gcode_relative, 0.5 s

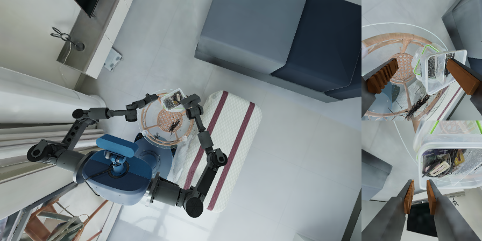R 592 -180 119, 36 42 -83, -73 68 3, 17. L 493 59 135, 43 -20 -88, 62 -64 45, 68. Camera 359 -211 1168, 3 1 -100, 32 -95 0

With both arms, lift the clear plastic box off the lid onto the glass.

T1 G91 G1 X0.0 Y0.0 Z0.0 A0.0 B0.0 C0.0 S17.6
T2 G91 G1 X-26.7 Y-61.1 Z-11.7 A-6.1 B0.7 C1.0 S68.0
